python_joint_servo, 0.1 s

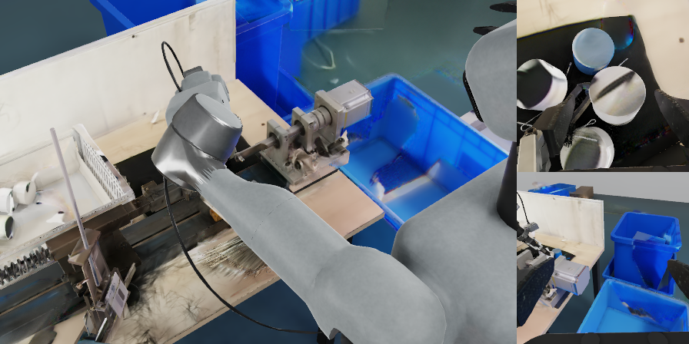R joints -115 36 107 112 67 -35 -42, 420 -457 392, 89 36 -27, 38 -93 -1, 100. L joints -37 -82 105 -52 -145 31 -6, 730 -9 68, 37 -32 -87, -34 -92 19, 74. Camera -205 541 1077, 56 -40 -72, -58 -81 0
right.servo_j([-2.003, 0.626, 1.876, 1.958, 1.175, -0.607, -0.725])
right.gripper.move(0.100)
left.servo_j([-0.642, -1.440, 1.826, -0.916, -2.523, 0.542, -0.097])
left.gripper.move(0.074)

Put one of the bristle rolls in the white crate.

left.servo_j([-0.623, -1.455, 1.827, -0.888, -2.517, 0.544, -0.088])
left.gripper.move(0.075)
